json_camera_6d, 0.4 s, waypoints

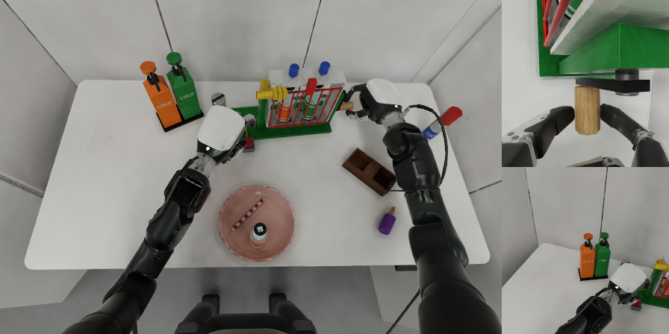R 286 -178 787, -32 9 94, -9 -99 6, 21, tips 6 129 182, 7 172 177, 0 118 110, -25 125 117, -49 124 113. L -9 -84 675, 35 -8 93, 44 -86 -24, 34, tips 4 123 190, 4 175 185, 10 119 114, 34 124 118, 58 125 113. Camera 717, 3 -40 -92
{"right": {"position": [0.286, -0.178, 0.787], "rotation": [-0.943, 0.065, -0.327, -0.091, -0.994, 0.065], "gripper": 0.021, "thumb": [0.006, 0.129, 0.182], "index": [0.007, 0.172, 0.177], "middle": [0.000, 0.118, 0.110], "ring": [-0.025, 0.125, 0.117], "little": [-0.049, 0.124, 0.113]}, "left": {"position": [-0.009, -0.084, 0.675], "rotation": [-0.825, -0.497, 0.269, 0.442, -0.864, -0.240], "gripper": 0.034, "thumb": [0.004, 0.123, 0.190], "index": [0.004, 0.175, 0.185], "middle": [0.010, 0.119, 0.114], "ring": [0.034, 0.124, 0.118], "little": [0.058, 0.125, 0.113]}}

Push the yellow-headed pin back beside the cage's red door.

{"right": {"position": [0.286, -0.178, 0.787], "rotation": [-0.943, 0.063, -0.326, -0.089, -0.994, 0.065], "gripper": 0.002, "thumb": [0.006, 0.128, 0.182], "index": [0.008, 0.171, 0.177], "middle": [0.000, 0.118, 0.110], "ring": [-0.025, 0.125, 0.117], "little": [-0.049, 0.124, 0.113]}, "left": {"position": [-0.013, -0.119, 0.611], "rotation": [-0.819, -0.366, 0.441, 0.104, -0.851, -0.515], "gripper": 0.042, "thumb": [0.004, 0.124, 0.189], "index": [0.004, 0.174, 0.185], "middle": [0.010, 0.119, 0.114], "ring": [0.034, 0.124, 0.118], "little": [0.058, 0.125, 0.113]}}
